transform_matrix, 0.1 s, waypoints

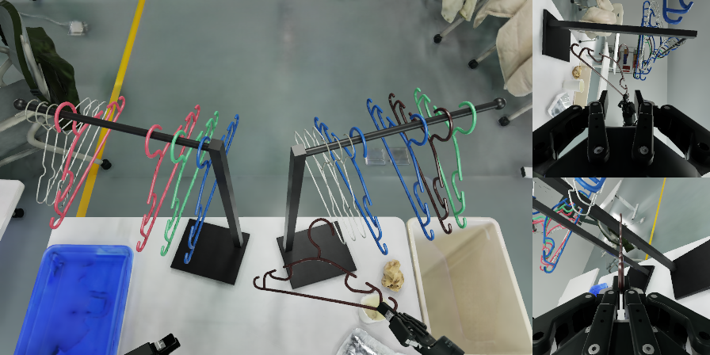R 311 -267 352, 70 67 -24, 27 -56 -78, 6. L 238 190 337, 58 -81 -5, 9 0 100, 39. Camera 159 -25 1223, 48 2 -88, 2 -100 -1
right matrix: 0.663 0.266 0.699 0.311 -0.483 -0.561 0.672 -0.267 0.572 -0.784 -0.244 0.352; gripper: 0.006
left matrix: 0.811 0.086 0.579 0.238 0.581 0.001 -0.814 0.190 -0.071 0.996 -0.049 0.337; gripper: 0.039

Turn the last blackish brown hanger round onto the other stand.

right matrix: 0.736 0.218 0.641 0.309 -0.510 -0.443 0.737 -0.245 0.445 -0.869 -0.215 0.348; gripper: 0.000
left matrix: 0.811 0.084 0.579 0.238 0.581 -0.003 -0.814 0.190 -0.066 0.996 -0.051 0.337; gripper: 0.040
